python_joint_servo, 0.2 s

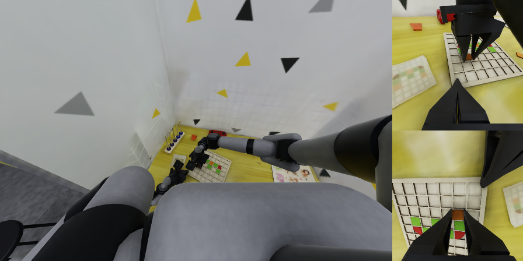R joints -35 16 -71 -81 -39 -1 -78, 373 44 26, -26 1 -97, 50 86 -13, 23. L joints 33 63 -18 -123 24 -2 -12, 339 115 21, 59 -64 -49, -67 -73 14, 0. Torso joints 678. Base. Camera 63 61 664, 69 0 -72, 0 -100 0
right.servo_j([-0.606, 0.274, -1.236, -1.422, -0.680, -0.024, -1.353])
right.gripper.move(0.023)
left.servo_j([0.583, 1.102, -0.310, -2.149, 0.425, -0.041, -0.208])
left.gripper.move(0.000)
torso.move(0.678)
base.move(0.000, 0.000, 0.000)

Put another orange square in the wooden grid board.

right.servo_j([-0.606, 0.261, -1.228, -1.405, -0.682, -0.033, -1.353])
right.gripper.move(0.018)
left.servo_j([0.581, 1.108, -0.313, -2.154, 0.429, -0.028, -0.209])
